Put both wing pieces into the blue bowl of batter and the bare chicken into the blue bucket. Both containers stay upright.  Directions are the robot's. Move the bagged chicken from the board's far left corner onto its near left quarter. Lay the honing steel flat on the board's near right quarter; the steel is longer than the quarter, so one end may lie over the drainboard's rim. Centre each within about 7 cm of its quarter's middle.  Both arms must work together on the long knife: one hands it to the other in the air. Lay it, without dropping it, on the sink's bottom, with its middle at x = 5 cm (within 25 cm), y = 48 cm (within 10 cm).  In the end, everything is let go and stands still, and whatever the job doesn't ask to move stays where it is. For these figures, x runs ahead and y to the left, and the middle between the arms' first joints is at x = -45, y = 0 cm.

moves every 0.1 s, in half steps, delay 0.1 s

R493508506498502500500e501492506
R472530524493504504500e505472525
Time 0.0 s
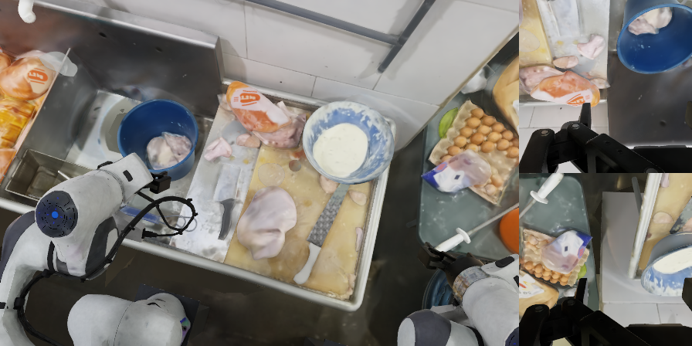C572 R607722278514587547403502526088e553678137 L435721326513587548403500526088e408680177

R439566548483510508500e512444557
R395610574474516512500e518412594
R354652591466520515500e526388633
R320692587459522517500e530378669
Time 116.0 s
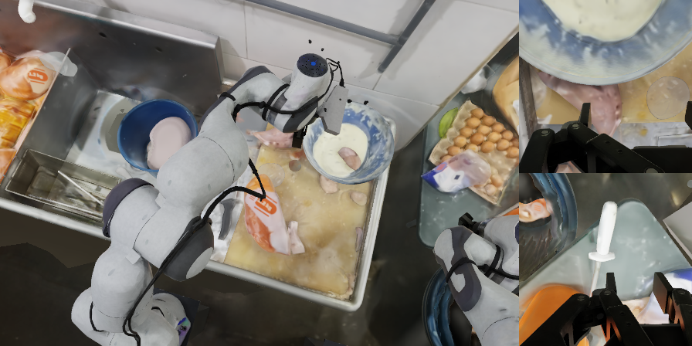C572 R655779294518598512440502580040e583654208 L532770370503600498477498403088e456672283

R594538527505522495494 L444510504503482505500
R576532521505518495500 L460506506505486503500
R574542523503516497495 L451510508504484501500
R575546525505516497495 L442514508506482499500
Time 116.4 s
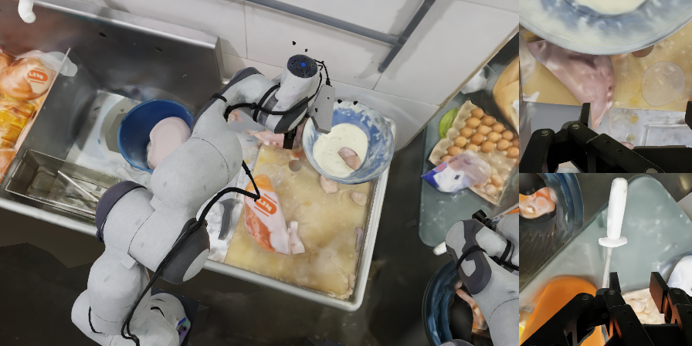C572 R665782296520597511447501585034e587656216 L523772370499600497486497401088e453670281

R580550528505514497500 L431520511506480499500
R580560528503512495500 L420522509505478497500
R577568526503508495500 L416522508503476495500
R571572528503506495500 L418522507503476495500
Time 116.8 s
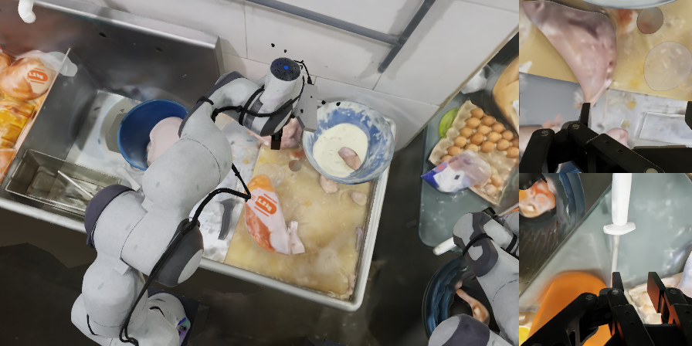C572 R673787299522597511453501588029e591660224 L512775371498600498496498400088e451668280

R554556523 L446512503503482493500
R550562524 L450512505503482493500
R547568527 L448512505503480493500
R549578528 L436516507503476493500
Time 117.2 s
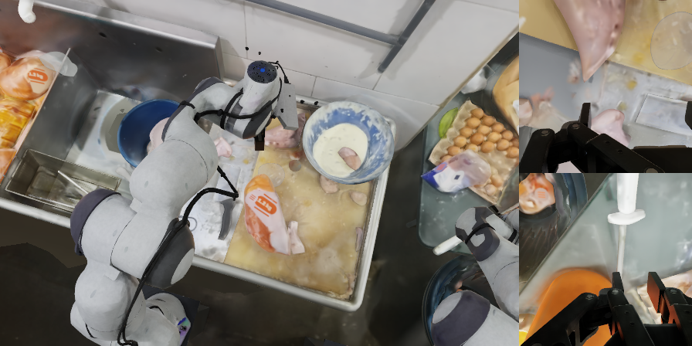C572 R681796301523597510455501589029e597665232 L500779372497600498506498400088e447666278

R542566524 L453512508505482493500
R546572523 L449514509505482493500
R547578527 L447514509505480493500
R551584530 L437518511505476493500
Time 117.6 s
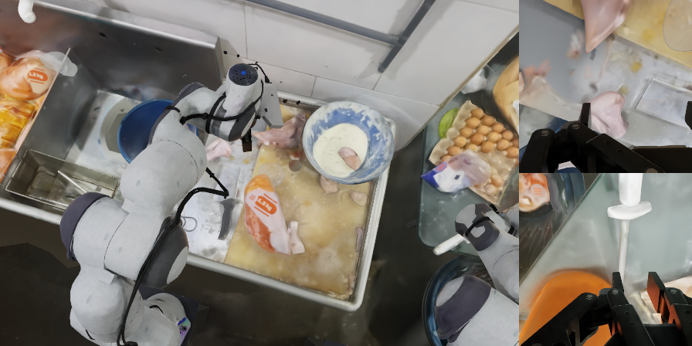C572 R685805304523597510455502589029e602672239 L489783372497600498517499401088e444665277

R542570526 L453510510503482493500
R532550518 L452518512503484493500
R521528512 L454524514505486495500
R512512508 L455530518505486495500
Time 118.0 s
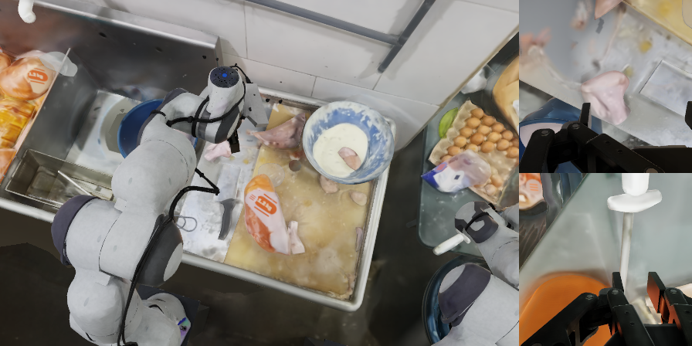C572 R690814307523597510454502589029e607679244 L477787373498600498527498404088e442664277

R507502505 L466526515505488495500
R505502503 L479528517505492493500
R504504499 L490530521505496493500
R503504497 L497532523505498495500
